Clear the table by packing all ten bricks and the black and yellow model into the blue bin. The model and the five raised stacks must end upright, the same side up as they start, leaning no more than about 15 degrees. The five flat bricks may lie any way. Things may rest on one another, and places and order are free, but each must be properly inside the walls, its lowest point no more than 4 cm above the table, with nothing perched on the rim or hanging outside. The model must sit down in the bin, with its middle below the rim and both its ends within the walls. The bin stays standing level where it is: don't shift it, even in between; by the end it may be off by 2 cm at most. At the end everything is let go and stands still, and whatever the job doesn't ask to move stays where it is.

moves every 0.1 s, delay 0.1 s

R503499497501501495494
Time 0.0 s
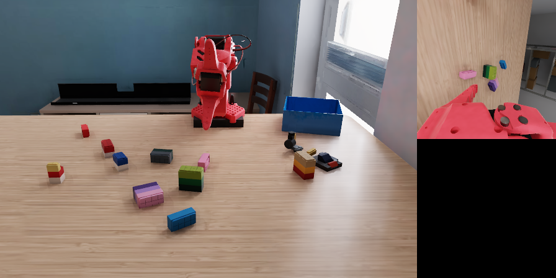C524 R499546366489562422503578562115

R506501495504503491494
R512502491511506482477
R517503487516511475480
R525506486523516471462
R530508486527521471473
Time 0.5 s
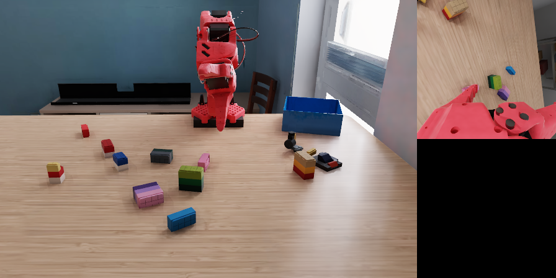C524 R505546362500575434535562570088

R533507488529523477460
R535505489529525483472
R536505493528527489468
R537505496528529494481
R535509499523525500490
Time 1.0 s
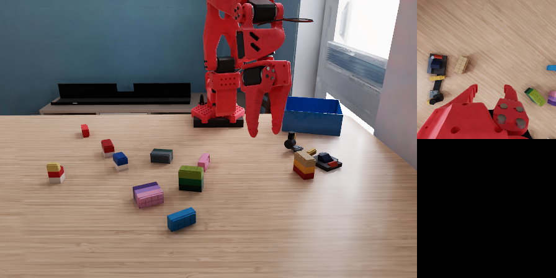C524 R523547357509596475583507555034

R532513501519522504500
R521513502513515504500
R512512501507508503500
R505507501504504502500
R501504501503501501500
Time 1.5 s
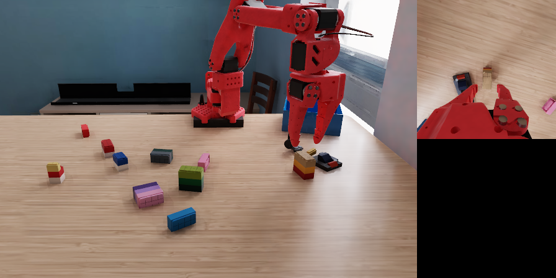C524 R535551357502600498596499528028

R499502500
R499503500
R499503500
R499503500
hold
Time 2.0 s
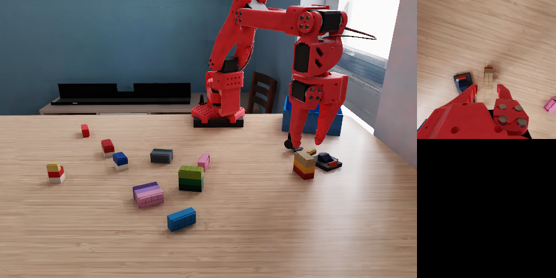C524 R535551357501600499596499528028

hold
hold
hold
R498506499500502500500
R495511498500503500500
R496514499
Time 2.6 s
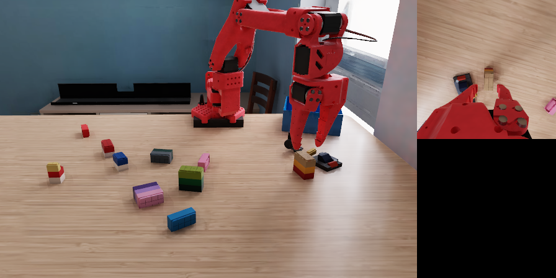C524 R535552357501600499596499527028

R498514501
R497511501501501500494
R495508500501502501494
R494505501502502501483
R496503503502501501486
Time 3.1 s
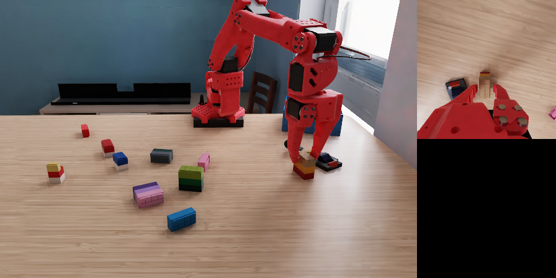C524 R534557357501600499597499525020

R498497500500501500491
R500494498498500499494
R500488498498500499494
R499485500500500500494
R504475502499498499490
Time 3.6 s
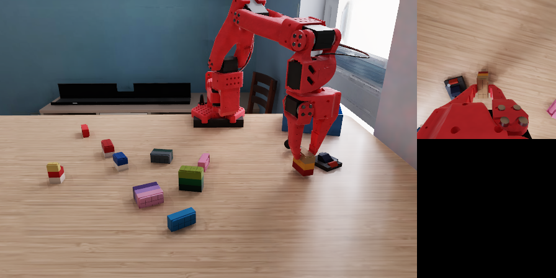C524 R533555357500600501597500524016

R508469506499496499490
R518472518499489499490
R526480530500483500490
R531489545500477500490
R532497555499472499490
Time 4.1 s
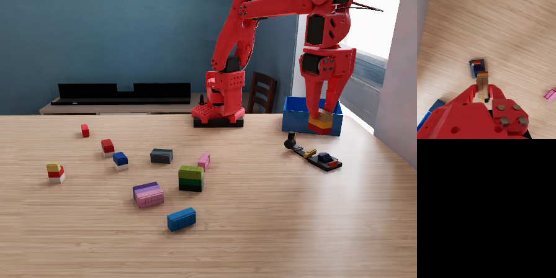C524 R541543366500600500591500541016

R526499561499469498490
R517499563499470499490
R507499562500470499490
R499500561500469500490
R493501550500473500490
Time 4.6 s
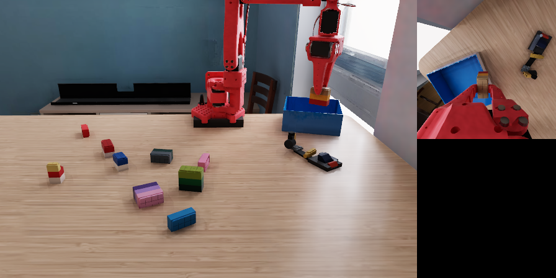C524 R550542398500600500557500582016

R490502541500476499490
R492503527500484499490
R494504516500490499490
R496503507500496499490
R498501502
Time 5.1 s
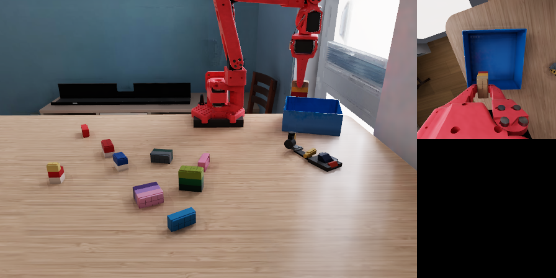C524 R546544414500600500530500595016

hold
hold
hold
R500504499
R500508498500499499490
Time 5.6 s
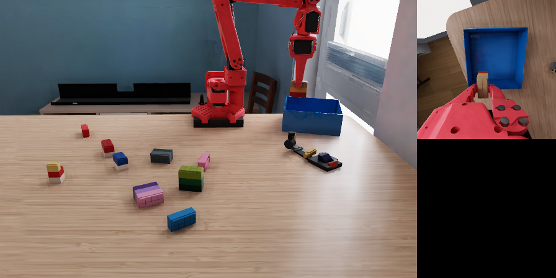C524 R546544414501600500530500596016

R498514499500499501490
R498517499
R498517499
R498517499
R497517501
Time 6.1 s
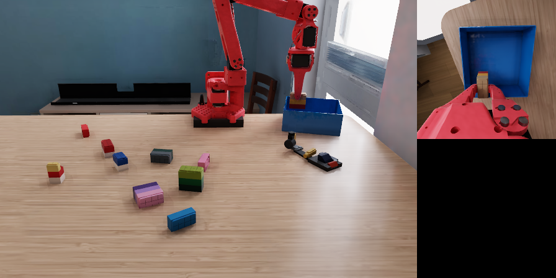C524 R546551414503600500530499596016

R496517502
R498512501
R499507501
R499503500
R499501500
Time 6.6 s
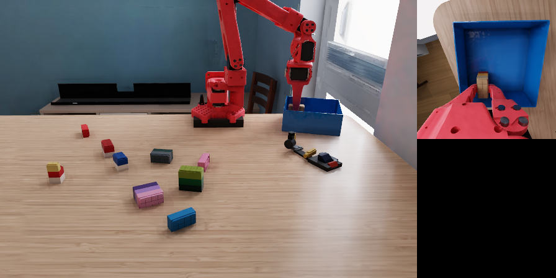C524 R546557414502600500529499596016

hold
R498501500
R498501500
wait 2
R501500501500500500514
R503498502500500499505
R502491501
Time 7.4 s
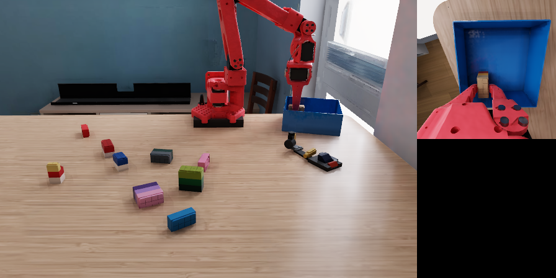C524 R546557414502600500529499596020

R501484500
R503478498
R504476497500501497500
R508485488500504496500
R512495480500508495500
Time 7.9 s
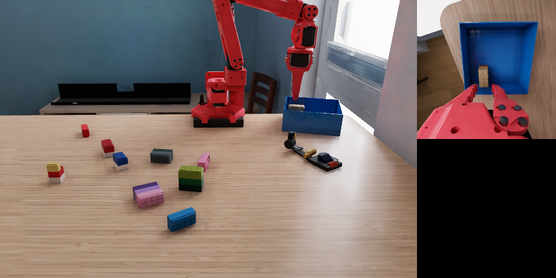C524 R545549413501600500529500596020

R512498466500512495500
R512499455499515495500
R506498448498517495500
R500498443497518495500
R492498442496518495500
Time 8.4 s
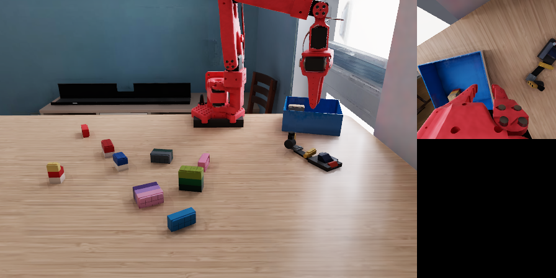C524 R549549393507600498551499586020

R485499440496518496500
R475499441495518497500
R468499443494518497500
R459498446494519498505
R452498450494518499505
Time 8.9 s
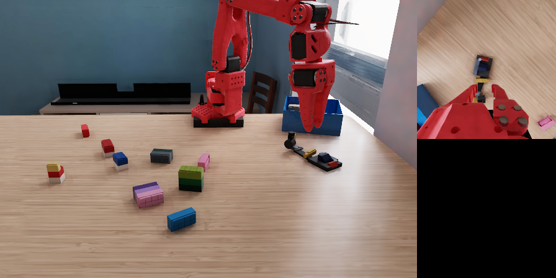C524 R537549364509599488575501566021

R443498456494518500500
R438498461494518501500
R431499471495518502500
R425500479496518503500
R422499489496519504500
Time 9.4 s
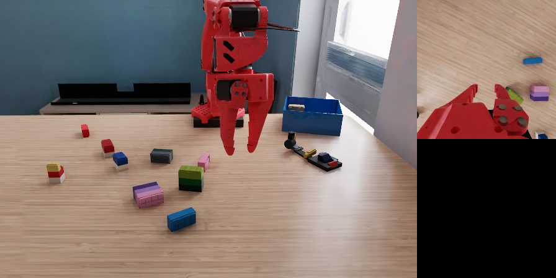C524 R506548345501597478591508540025

R419498496495519504500
R417499509497519505500
R416499518497518506500
R425502524497517506500
R433506527498515506500
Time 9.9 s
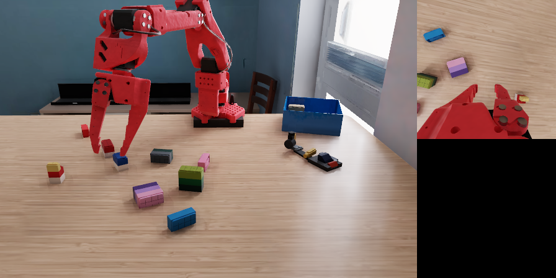C524 R465549347485595474598518509025

R455507521499510504500
R472507516499507503500
R486502506499502503500
R494499503
R497498500
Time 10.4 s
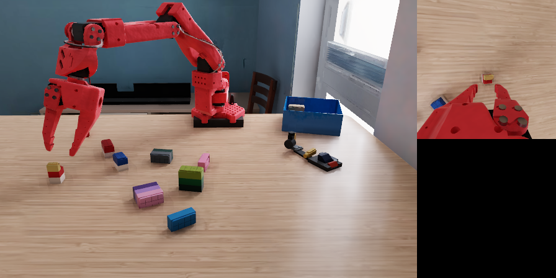C524 R449552355477594476597523496025

R497498500
R497498500
R497498500
R498498500
hold
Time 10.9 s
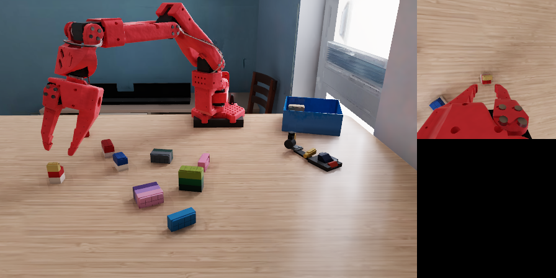C524 R448552355476594476597523496025

hold
hold
R501504498500501499500
R502508495
R500511494
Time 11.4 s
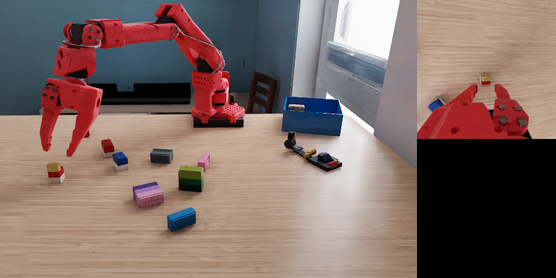C524 R448553355477594476597523496025

R498512495
R499511496
R499510496
R496507497499501501500
R494504499498502502500
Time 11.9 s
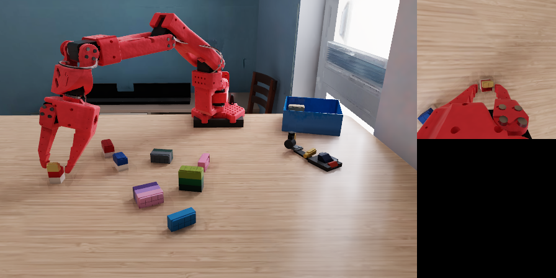C524 R447558353477594476597523496025

R495501500498502501484
R498500501499502500484
R501500501500501499489
R502498502501501498493
R503488499500500500494
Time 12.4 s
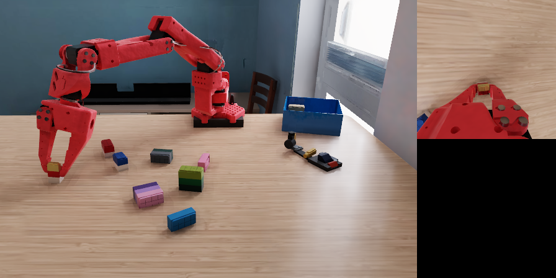C524 R445559353475593475597525495016

R502478496498500502494
R512469488496497502490
R522464482495495502490
R544472472496489499490
R559482468499487496490
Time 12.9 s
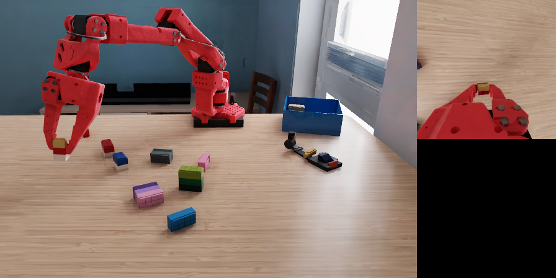C524 R452547348475592470597525499016

R573493471502484493490
R575497475503483494490
R578498483502483495490
R578498489500484495490
R577498499500483496490
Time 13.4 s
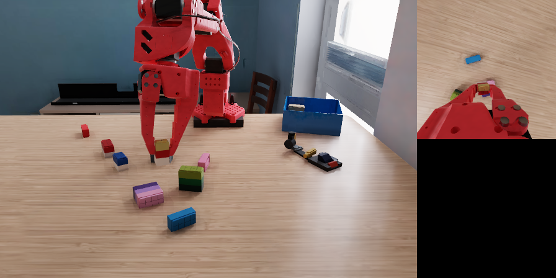C524 R489544336494595469595515527016

R576499507500483496490
R573499517501484496490
R570499523502483496490
R566498530502483497490
R563499536503483497490
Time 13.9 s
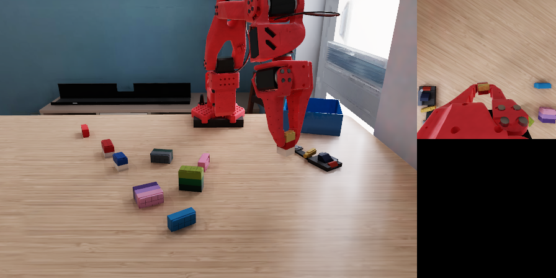C524 R526544343510595472584507554016

R556499543503483497490
R551500547503484497490
R545499552503484498490
R539499555503483499490
R531499557503483499490
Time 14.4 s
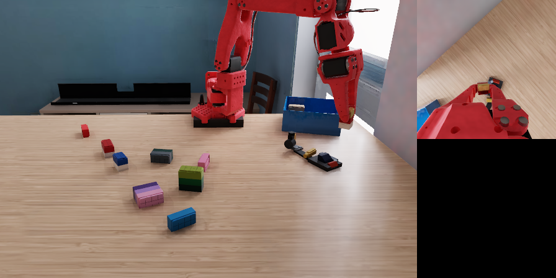C524 R553544367520596482565500576016

R526500559503483499490
R518500560503484500490
R512500561504484500490
R505500555503485500490
R500501548502487500490
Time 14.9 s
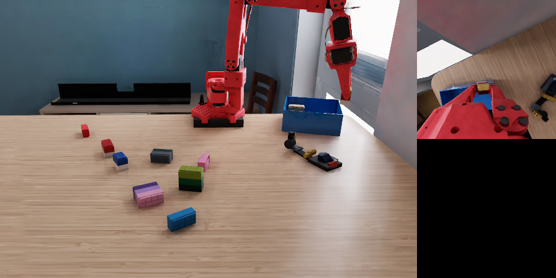C524 R563544397524597495540495592016

R498502533502491500490
R498503521501494500490
R498502509
R500500504
R500500502
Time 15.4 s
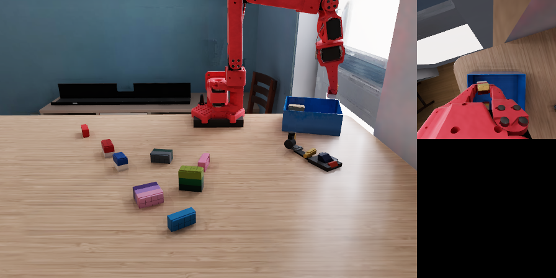C524 R562545409523597500529493596016

R500500502
R500500502
R500500502
hold
hold
hold
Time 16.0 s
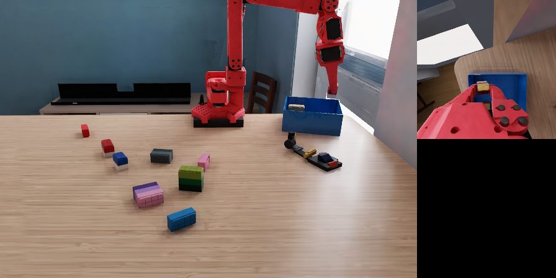C524 R562546409524597500529493596016

hold
R499504499501503500490
R499509497501507500490
R499515497501504501490
R498519498500500503490
R497519498
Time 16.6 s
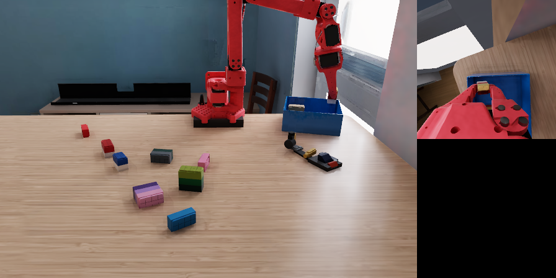C524 R563549409525597500533492594016

R498518498
R499517498
R500518497
R500513497
R499508498
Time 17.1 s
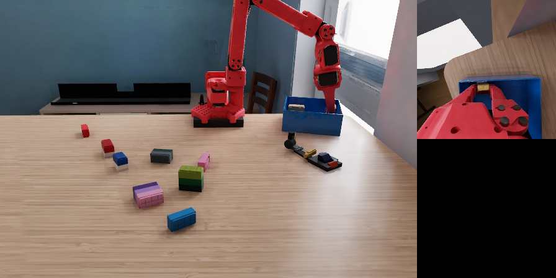C524 R563557409524597500533492594016

R499504498
R499502498
R498502498
R498502498
R498502498
R498502499
R499502499
R499501499
R499501499
R499502499
R502500501500500499514
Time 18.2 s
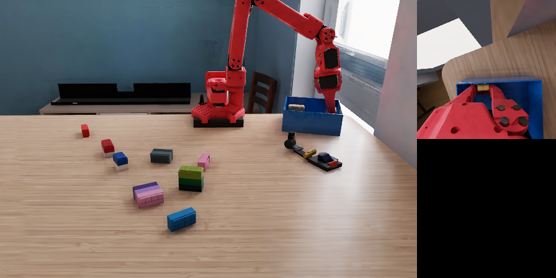C524 R563558409524597500533492594015

R504498503500501498500
R503491502
R503481502500499497493
R503472502500499497491
R505467502500499496494
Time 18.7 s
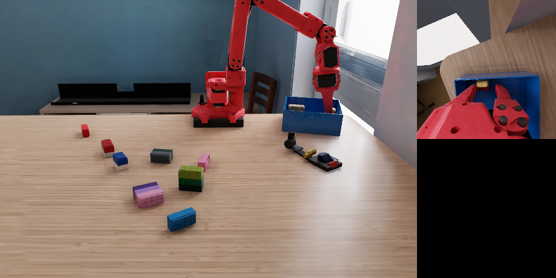C524 R562557409520598500534493594023

R505474498500500496500
R504483495499501497500
R500492482499505500504
R497496471499508502500
R489497459500514505510
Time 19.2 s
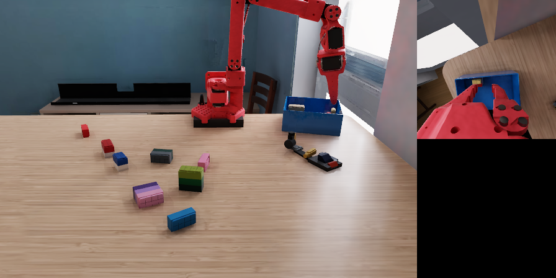C524 R561549403519598498540494592022

R484496450500517506508
R476498448501518506512
R470500449502518506508
R471507459503516505505
R474513467502514503500
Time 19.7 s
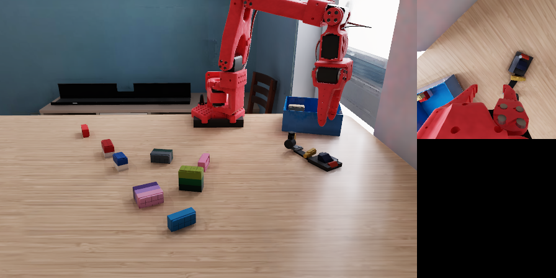C524 R548551378503600498566499575037

R481511479501509501500
R489507487500505500500
R497501494
R501499498
R504497499
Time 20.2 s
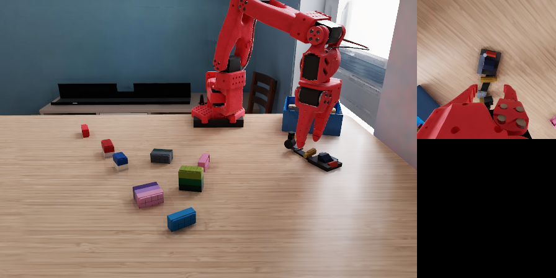C524 R540556370499600502575500566037

R503497499
R503497499
R503497499
R503497500
R502498499
R501499499
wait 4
R502501501
R503503501499500499500
R502506500
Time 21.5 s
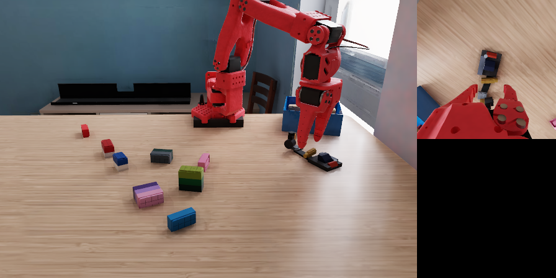C524 R541556370500600500575500567037

R500509501
R499511502
R498513503
R496511501502501501496
R495508499502503501500
